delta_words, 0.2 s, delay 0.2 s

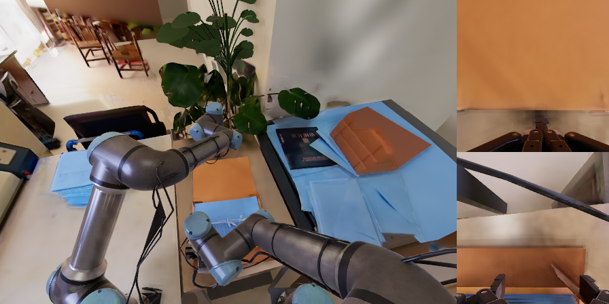R -96 866 235, 0 100 0, -99 0 -12, 88. L -74 870 767, 0 100 -1, -99 0 -12, 0. Camera 898, -2 74 67, 100 2 0

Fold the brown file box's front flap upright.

R right 15 down 1 away 5 L left 1 down 8 away 3 tipaway 0 close 1
